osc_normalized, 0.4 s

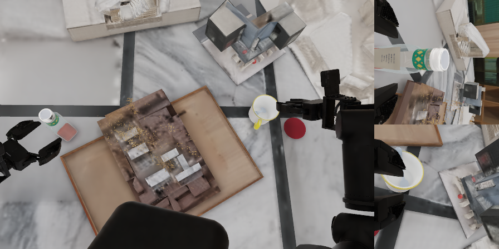R 511 -424 127, 47 36 -80, 29 -92 -25, 34. L 417 374 118, 73 -55 -41, -60 -80 1, 82. Camera 146 -4 1020, 30 -7 -95, -2 -100 7

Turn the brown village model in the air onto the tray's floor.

[-0.073, 0.160, 0.094, -0.048, 0.038, 0.170, 0.16, -0.197, 0.133, 0.104, 0.022, 0.008, -0.001, -1.00]
